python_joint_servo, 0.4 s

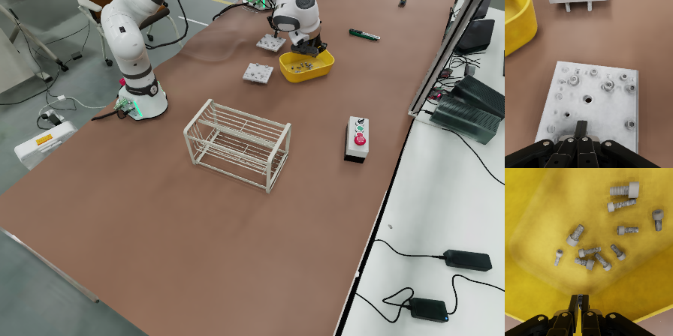R joints 55 49 -5 -87 46 154 99, 481 111 55, 6 48 -87, -99 -6 -9, 9. L joints -51 6 -8 -153 -122 165 144, 241 173 50, 7 -53 -85, -99 -14 0, 0. Camera 861 -1133 869, -30 51 -81, 87 50 -1
right.servo_j([0.958, 0.851, -0.096, -1.518, 0.810, 2.689, 1.732])
right.gripper.move(0.009)
left.servo_j([-0.891, 0.108, -0.134, -2.663, -2.129, 2.879, 2.521])
left.gripper.move(0.000)

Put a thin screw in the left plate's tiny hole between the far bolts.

right.servo_j([0.947, 0.906, -0.088, -1.479, 0.833, 2.702, 1.731])
right.gripper.move(0.000)
